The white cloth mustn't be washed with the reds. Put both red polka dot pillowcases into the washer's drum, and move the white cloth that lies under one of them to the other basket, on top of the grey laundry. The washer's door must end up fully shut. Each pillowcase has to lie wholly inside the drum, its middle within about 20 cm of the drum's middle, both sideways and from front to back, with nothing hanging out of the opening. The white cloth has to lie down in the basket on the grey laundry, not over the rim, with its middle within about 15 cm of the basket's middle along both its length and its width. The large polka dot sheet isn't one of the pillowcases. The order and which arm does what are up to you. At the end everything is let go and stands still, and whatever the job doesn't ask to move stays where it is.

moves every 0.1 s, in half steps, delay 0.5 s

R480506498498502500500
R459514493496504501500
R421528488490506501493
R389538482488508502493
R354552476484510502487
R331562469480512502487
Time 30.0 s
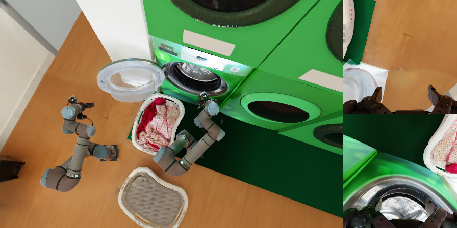C576 R572868375500587550400502497088 L331873368498588547400501495088

R315572463480514502486
R307580460478516501489
R304586454478516501488
R302590451480516502490
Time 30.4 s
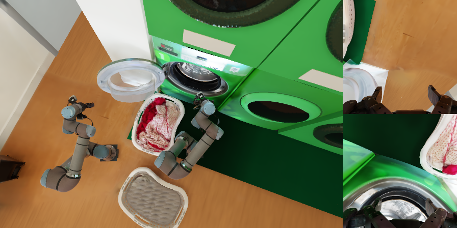C576 R564871374500588547400501499085 L331873368498588547400501495088

R305594446479516503491
R307596444479516503492
R310600440479516503492
R312604436480516502494
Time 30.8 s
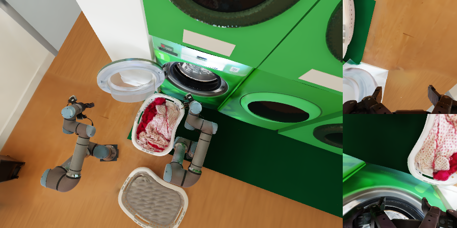C576 R540880369502593538400500506071 L331873368498588547400501495088

R315608433482516502493
R315612431482516502494
R317614429482516502493
R320616427481516504494
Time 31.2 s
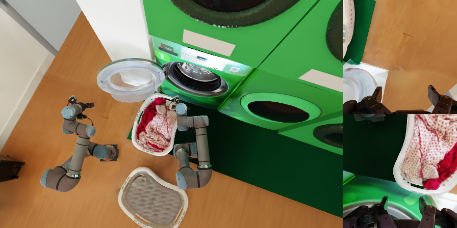C576 R519889364502595530401499511064 L331873368498588547400501495088

R322618425481516504493
R324618424483516504493
R324616424483516504493
R324618424483516504494
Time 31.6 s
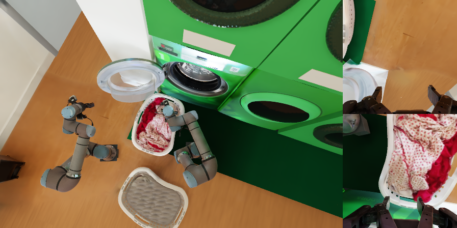C576 R497902357503597522402499518058 L331873368498588547400501495088

R332612427483516504493
R339606432483514504494
R364590441488512502495
R387576450490510503500
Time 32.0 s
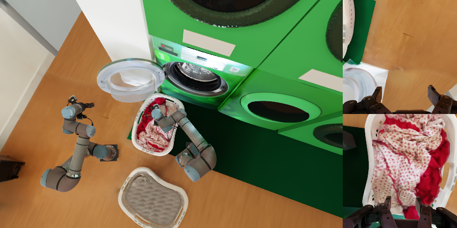C576 R476916348503599514403499525052 L331873368498588547400501495088

R422552466492506501500
R450534478496504501500
R473518489
R487510494
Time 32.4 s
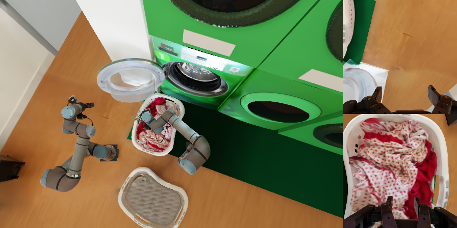C576 R455929340502600508405499531046 L331873368498588547400501495088

R492504497
R496502498
hold
hold
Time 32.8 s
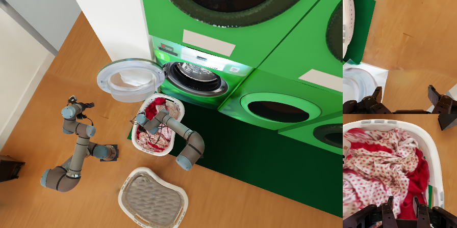C576 R445937335501600504406500534043 L331873368498588547400501495088

hold
hold
hold
R498518502
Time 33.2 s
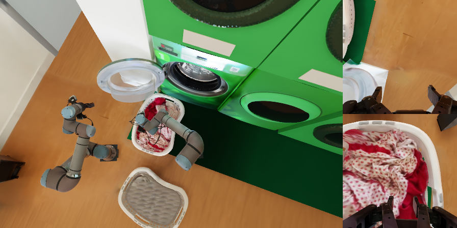C576 R444937335501600504406500534043 L331873368498588547400501495088

R496538501500502500500
R494574503
R492604503498504498500
R488634502498506498500
R485656504498508498500
R485660504498508498500
R486658502500506500500
R490636501
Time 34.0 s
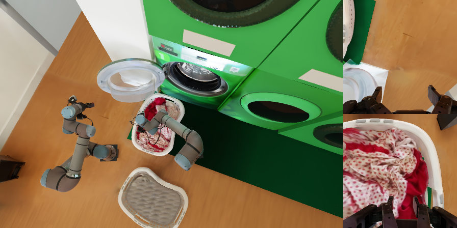C576 R443941335501600504406499535043 L331873368498588547400501495088

R492616501500504500500
R496590500
R498572500
R500550498500502500460
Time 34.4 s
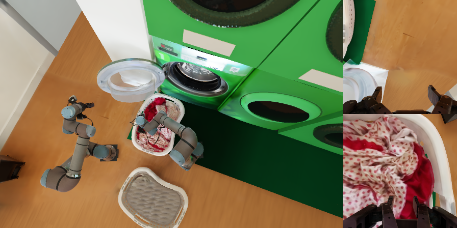C576 R441961336502600503407500538043 L331873368498588547400501495088

R502532498500500500460
R502518498500500500460
R504512499
R502506498498500498468
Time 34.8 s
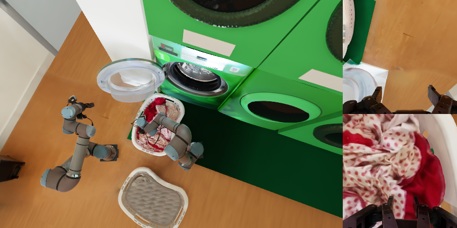C576 R439973336501600503408500539043 L331873368498588547400501495088

R504506497498500498482
R504504497498500498491
R502504498498500498491
R502504498500500500491
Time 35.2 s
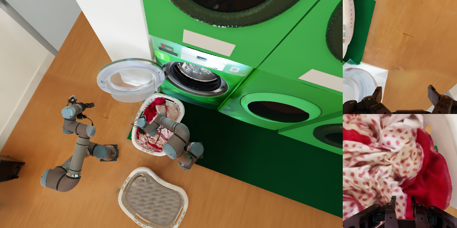C576 R439977336501600504408499539019 L331873368498588547400501495088

R502504498
R502504498
R502504498
R502502498
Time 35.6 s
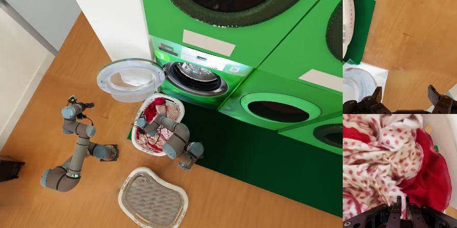C576 R439977336501600503408500539010 L331873368498588547400501495088

R502502498
R502502498
hold
hold
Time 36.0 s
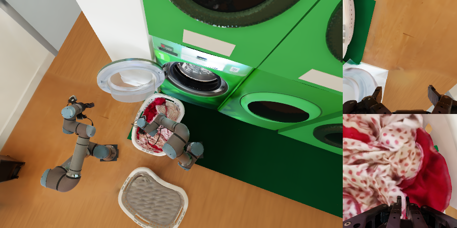C576 R439977336501600504408500539010 L331873368498588547400501495088

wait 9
R502482498
R502462498
R504428497
R504396497
R511372493
R520356488
R535340478
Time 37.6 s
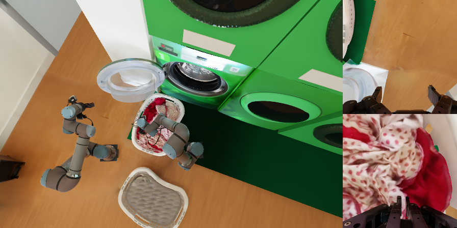C576 R439977336501600503408500539010 L331873368498588547400501495088

R550326470
R561318463
R569312460
R571308462
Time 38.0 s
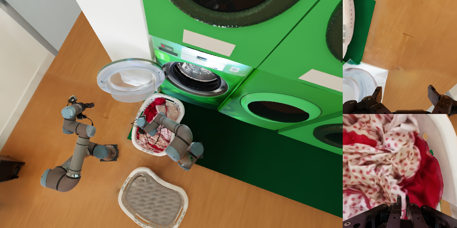C576 R440967335502600503408500539010 L331873368498588547400501495088

R573306467
R570304472
R569302478
R566300484
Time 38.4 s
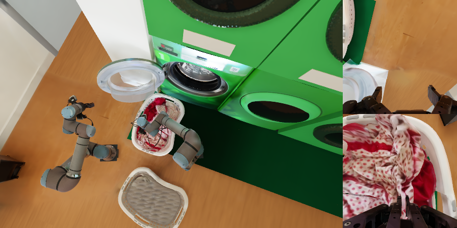C576 R445948332502600503408500539009 L331873368498588547400501495088

R564298490
R559308493
R555320495
R547348496
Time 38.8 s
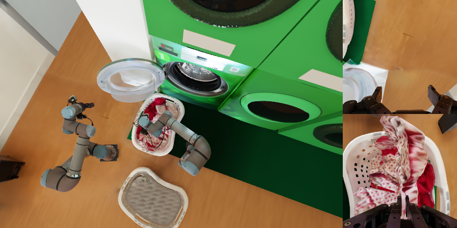C576 R455922327502600503408500539009 L331873368498588547400501495088

R541372497
R529412497
R518442498
R510466499
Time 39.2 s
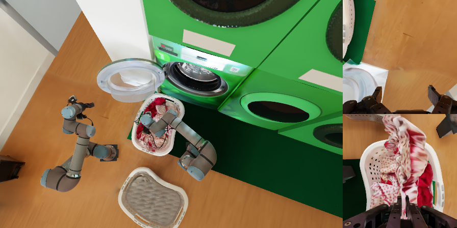C576 R461902326502600503408500539009 L331873368498588547400501495088

R506482499
R504490500
R502492500
R502494500
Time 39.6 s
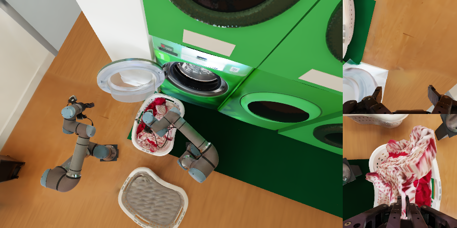C576 R466886326502600503408500539009 L331873368498588547400501495088

hold
hold
hold
hold
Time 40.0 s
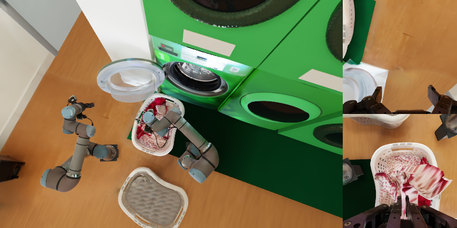C576 R467884326502600503408500539009 L331873368498588547400501495088

R505500507500488496491
R511496511501478492491
R522492521504456484491
R531488530507438479491
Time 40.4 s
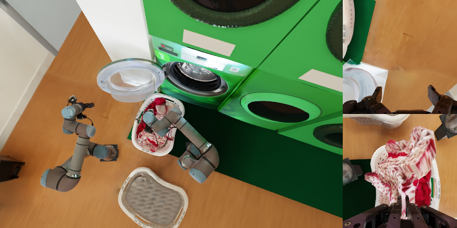C576 R467883326501600503408500539009 L331873368498588547400501495088

R539482539510418471491
R545478546512402467491
R550476551512392465491
R552474555513386463491
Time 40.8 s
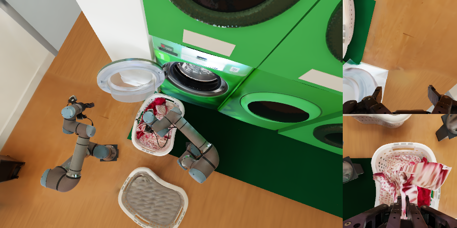C576 R468882326503600504406501534009 L331873368498588547400501495088

R553472557513384461491
R553470557515384462491
R555470559515384462491
R555472559517384460491
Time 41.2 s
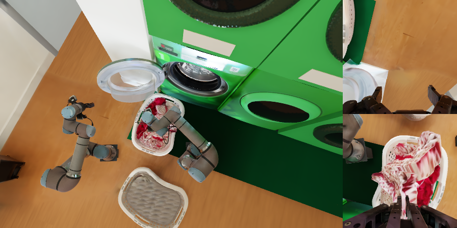C576 R472881330510599510401510506009 L331873368498588547400501495088

R560470570521388458491
R567468579526392457491
R574464598533402458491
R583462613540412457491
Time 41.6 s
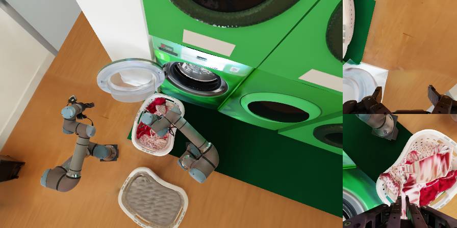C576 R478877337518596522412525461009 L331873368498588547400501495088

R592458632551432460491
R599456647561448465491
R607458662566462470491
R614458671572472475491
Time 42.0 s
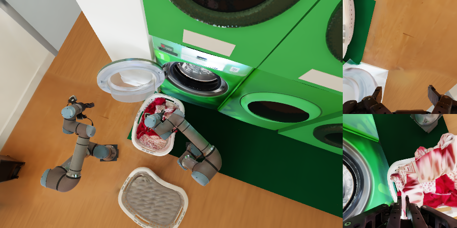C576 R486873347518589541449544426009 L331873368498588547400501495088

R618464672571482477491
R620468672571488481492
R622472668569492482492
R620480668566494484492
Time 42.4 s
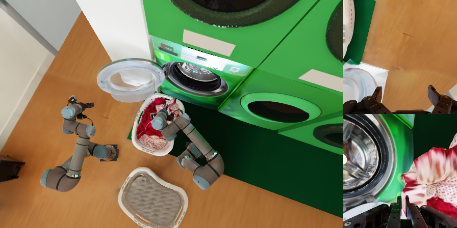C576 R495869361515577561476563426009 L331873368498588547400501495088

R620484668562498486492
R618488668558500487492
R614492669552504488492
R610498673546506490492
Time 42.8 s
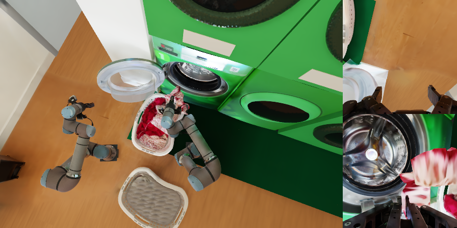C576 R508864382514555583489584446009 L331873368498588547400501495088

R605504676537510491492
R601508680531512492492
R596512681527514493492
R592516683521516495492
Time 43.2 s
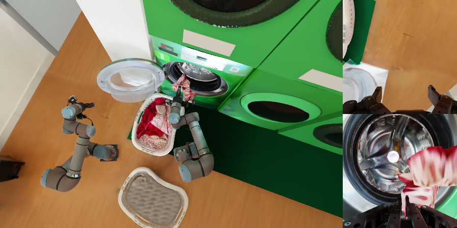C576 R522861403515530594494595470009 L331873368498588547400501495088

R588520686517518494492
R583524688513518496492
R582532687508518497492
R577536689506518499492
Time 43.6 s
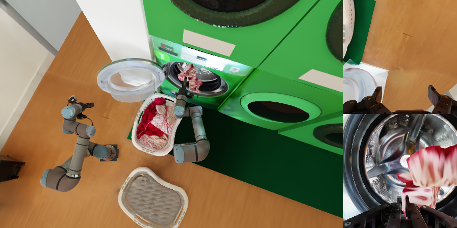C576 R534861424519513597497599487009 L331873368498588547400501495088

R574548686500518500492
R572556684496516501492
R567572674487516504492
R564584665481514508492
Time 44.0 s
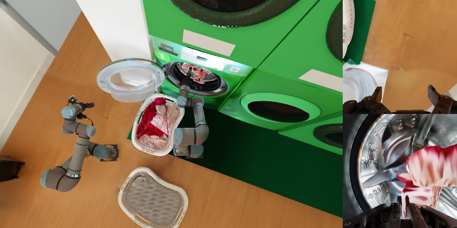C576 R545863446526505596499600495009 L331873368498588547400501495088

R558602652472514513492
R553614642464514516492
R542628614457514519492
R531636589453514520492
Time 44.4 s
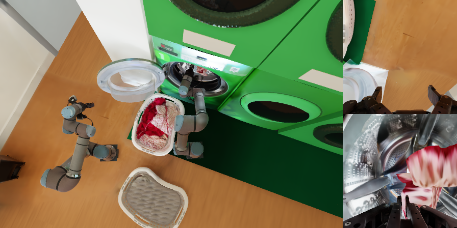C576 R554867469533504594499600496009 L331873368498588547400501495088

R519638557451512522492
R510636531451512522492
R504632513451510522492
R502628498453510522492
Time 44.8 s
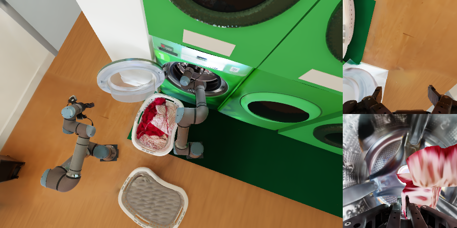C576 R561878488538515591494599486009 L331873368498588547400501495088

R501626490453508524492
R500622486455508525492
R498610484459506523492
R498600484461506519492
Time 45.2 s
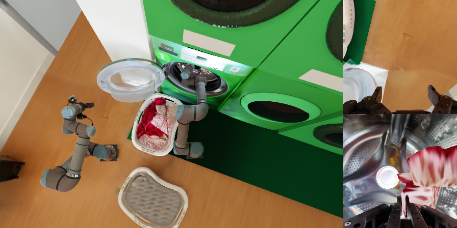C576 R563893496540536584484593468009 L331873368498588547400501495088

R498574488472504515492
R499550492481502510492
R499530496489502505492
R500518498
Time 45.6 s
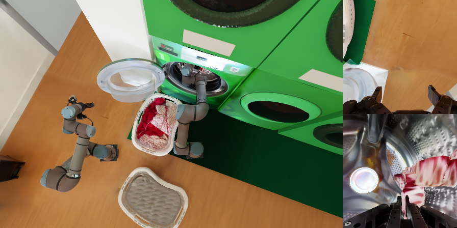C576 R564909495538557573473582449009 L331873368498588547400501495088

R500512498
R500510500
R500508500
R500506500
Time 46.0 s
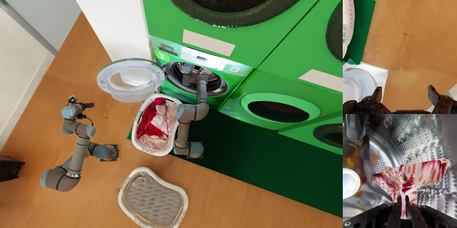C576 R563917494536567566468575442009 L331873368498588547400501495088

hold
hold
hold
R498498500500500500533
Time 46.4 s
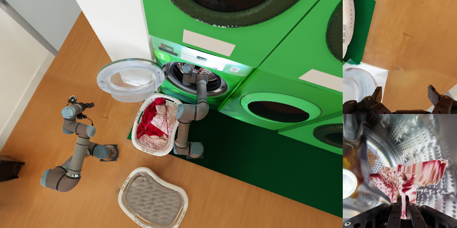C576 R563918494535568564467573441009 L331873368498588547400501495088

R498498500500500500533
R498498500500500500533
R498498500500500500533
R500498500500500500526
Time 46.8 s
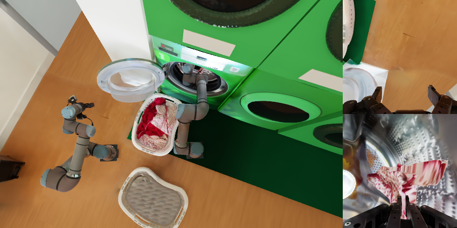C576 R564919494536568564467573440009 L331873368498588547400501495088

R500498500500500500511
hold
hold
hold
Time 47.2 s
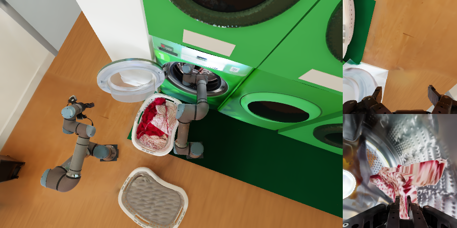C576 R563919494536568564467573440031 L331873368498588547400501495088

hold
hold
hold
hold
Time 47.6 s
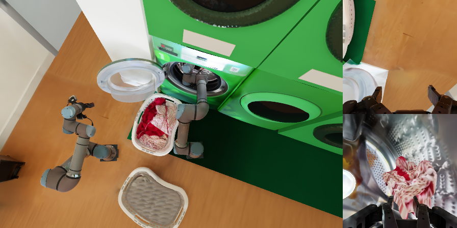C576 R563919494536568564467573440042 L331873368498588547400501495088

R498482486504500499500
R496468471506500497500
R491440444511500495500
R488418422515500492500
R481400395517500490500
R475388376519500490500
R466390355517500490500
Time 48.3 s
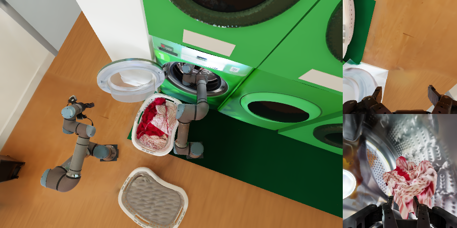C576 R563918493536568564467574441042 L331873368498588547400501495088

R459396340515498492500
R449410324513498494500
R443424313509496495500
R436440305506496497500
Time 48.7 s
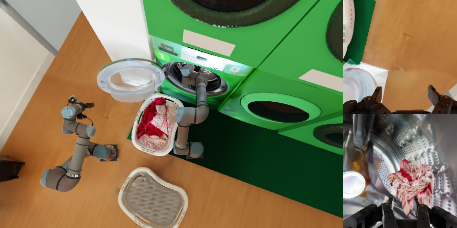C576 R562909485538563568469578445042 L331873368498588547400501495088

R432450300504494499500
R424462299498494500500
R420472299494494501500
R412486300487492504500
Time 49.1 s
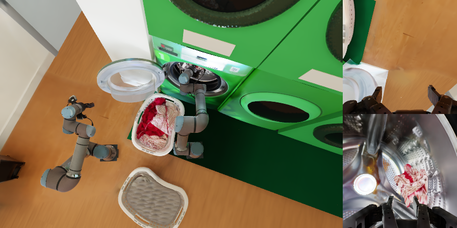C576 R557896467539557572472582450042 L331873368498588547400501495088

R408496301481492508500
R401510304474492511500
R395520306470492514500
R391532309466494516500
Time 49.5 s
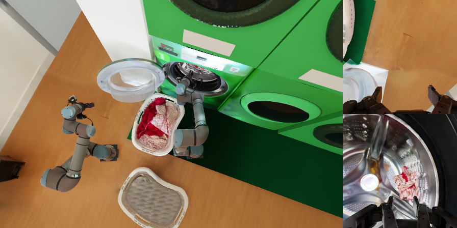C576 R549889443538555574474583451042 L331873368498588547400501495088

R388540313464494518500
R384552318462496517500
R381562322462498517500
R378576328464502518500
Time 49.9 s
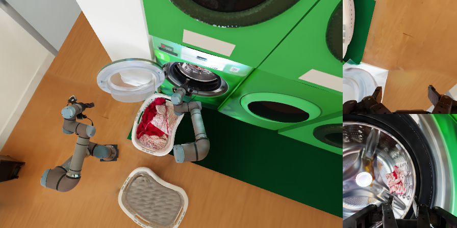C576 R536887417534562571473578444042 L331873368498588547400501495088

R378586334464504518500
R377596342466506518500
R376604348468508516500
R375612353470510516500
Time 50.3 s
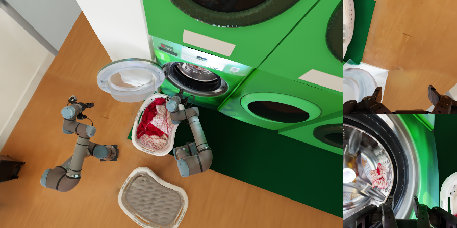C576 R524891398528573562470568434042 L331873368498588547400501495088

R374620359470512514500
R374626363470514514500
R374630365470514514500
R373632367470516514500
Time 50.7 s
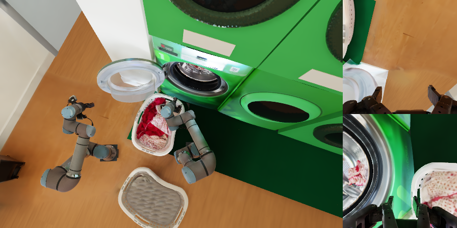C576 R509901378522583551464555425042 L331873368498588547400501495088

R373632367472516513500
R381626374472516513500
R388620381474514511500
R406600400479512509500
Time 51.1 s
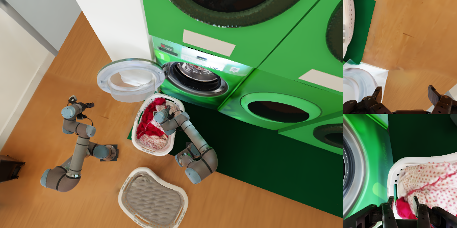C576 R494914361518590539457543421042 L331873368498588547400501495088

R422586416483510508500
R447560443487506506500
R466540464492504503500
R482524480
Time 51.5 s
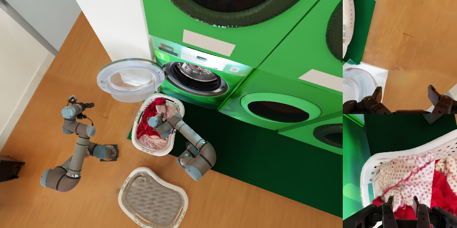C576 R479929346515595527450531419042 L331873368498588547400501495088

R491514489
R497508494
R499504496
R498504498
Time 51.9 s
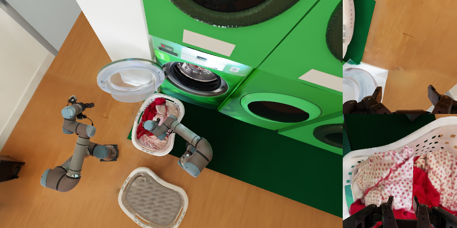C576 R469939336512597519445523420042 L331873368498588547400501495088

hold
hold
hold
hold
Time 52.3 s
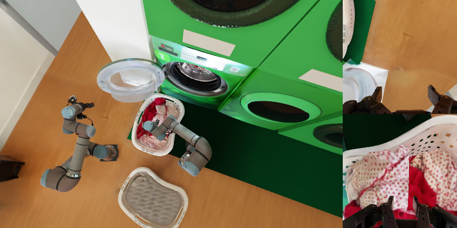C576 R467941334512598518445521420042 L331873368498588547400501495088

hold
R502516502
R503534504
R507566509
